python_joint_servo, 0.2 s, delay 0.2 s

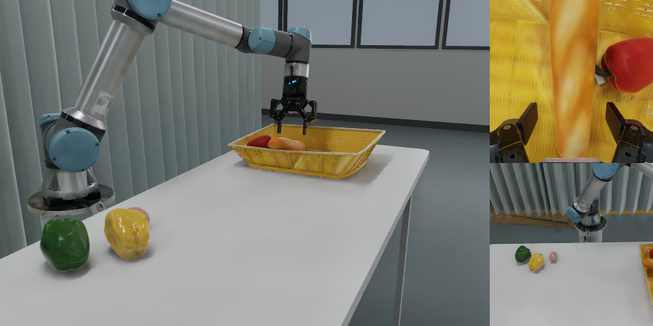R joints 177 -120 -78 -83 79 140, 217 623 90, 17 -19 -97, -79 -61 -2, 76. Camera 1364 -224 393, -83 49 -27, 51 86 0
arm.servo_j([3.086, -2.091, -1.366, -1.444, 1.377, 2.446])
arm.gripper.move(0.076)

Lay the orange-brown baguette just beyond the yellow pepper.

arm.servo_j([3.075, -2.107, -1.426, -1.368, 1.374, 2.436])
